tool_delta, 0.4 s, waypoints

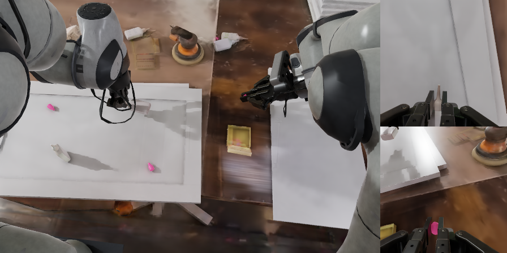R 216 808 542, -72 67 18, 32 8 95, 13. L -172 786 498, 2 100 1, 24 -2 97, 15. Camera 865, 4 88 47, 100 -4 0

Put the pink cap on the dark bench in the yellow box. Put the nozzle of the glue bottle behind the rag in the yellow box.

R506477491503481525487 L428470464499492486485
